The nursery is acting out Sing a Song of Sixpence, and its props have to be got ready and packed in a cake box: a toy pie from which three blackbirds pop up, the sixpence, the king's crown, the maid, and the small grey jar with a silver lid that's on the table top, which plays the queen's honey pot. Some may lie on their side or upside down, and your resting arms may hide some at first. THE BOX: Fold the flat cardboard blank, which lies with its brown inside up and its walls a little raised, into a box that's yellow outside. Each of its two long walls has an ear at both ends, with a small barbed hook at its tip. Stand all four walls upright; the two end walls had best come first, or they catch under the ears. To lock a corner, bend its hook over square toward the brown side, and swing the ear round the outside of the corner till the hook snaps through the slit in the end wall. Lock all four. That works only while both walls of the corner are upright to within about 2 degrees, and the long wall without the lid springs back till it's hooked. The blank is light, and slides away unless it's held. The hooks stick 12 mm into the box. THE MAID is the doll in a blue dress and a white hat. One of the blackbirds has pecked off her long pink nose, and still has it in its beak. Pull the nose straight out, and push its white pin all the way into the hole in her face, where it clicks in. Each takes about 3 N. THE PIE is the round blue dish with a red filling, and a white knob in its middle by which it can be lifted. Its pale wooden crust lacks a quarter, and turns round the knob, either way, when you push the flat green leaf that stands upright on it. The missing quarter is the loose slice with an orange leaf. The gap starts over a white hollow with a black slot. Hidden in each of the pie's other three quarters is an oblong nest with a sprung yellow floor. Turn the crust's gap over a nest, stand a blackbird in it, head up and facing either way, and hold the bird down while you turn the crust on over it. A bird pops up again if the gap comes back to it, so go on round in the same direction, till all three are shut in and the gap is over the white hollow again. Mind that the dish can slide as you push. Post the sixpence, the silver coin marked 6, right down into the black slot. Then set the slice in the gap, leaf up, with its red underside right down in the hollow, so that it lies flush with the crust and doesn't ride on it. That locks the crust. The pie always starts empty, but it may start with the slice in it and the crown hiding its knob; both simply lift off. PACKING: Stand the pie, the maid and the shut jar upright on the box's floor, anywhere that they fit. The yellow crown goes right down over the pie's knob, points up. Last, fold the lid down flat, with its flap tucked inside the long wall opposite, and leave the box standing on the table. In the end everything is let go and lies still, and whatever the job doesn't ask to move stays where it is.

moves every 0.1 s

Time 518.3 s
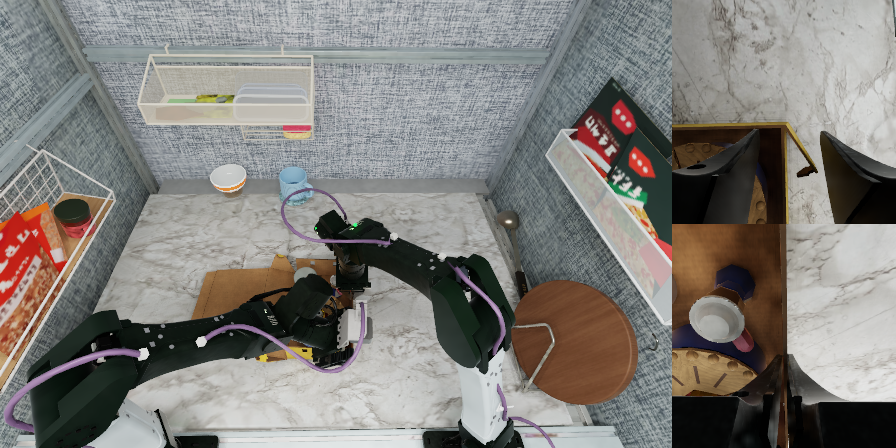C550 R513687351507596526600494496004 L511681313579562498495503400049

L492511497498497504500
L492511498498497504500
L493510498498497503500
L493510498498497503500
L493510498498497503500
L492510498498497503500
L492510498498497504500
L493509498498497503500
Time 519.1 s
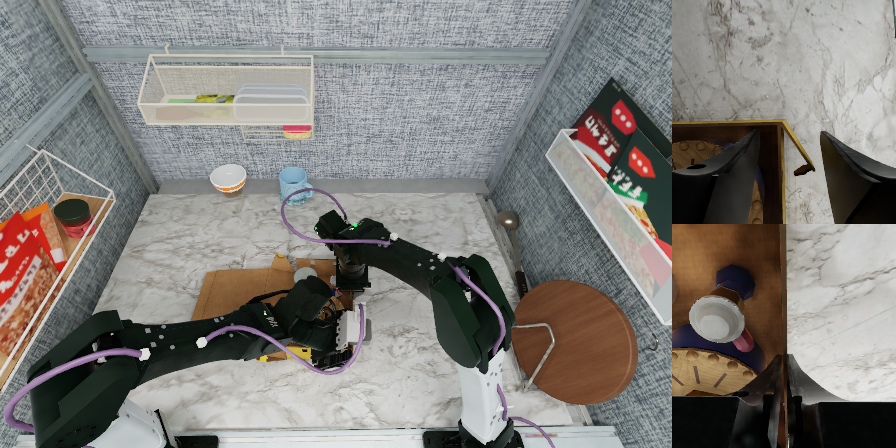C550 R513687351507596526600494496004 L510682313578562497495502400049

L495507500498497503500
L495506500498497503500
L495506500499497503500
L495506500499497503500
L495507500499497503500
L495507500499497503500
L495506500499498503500
L495506500499498503500
L495506500499498503500
L495506500499498503500
L495506500499498503500
L495506500499498503500
